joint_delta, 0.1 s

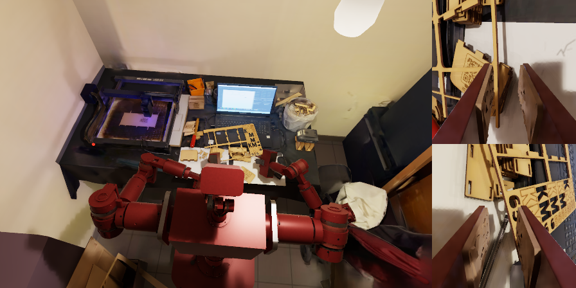R joints 128 -61 -122 -100 44 68 -58, 470 -208 69, 61 41 -68, 76 -7 64, 17. L joints 25 94 12 -95 -27 82 -25, 422 12 64, 58 -18 -80, -82 -16 -56, 16. Camera -192 6 1268, 53 3 -85, 8 -100 2

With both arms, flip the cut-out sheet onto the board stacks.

R554458456551495531416498 L519499520497552546471498
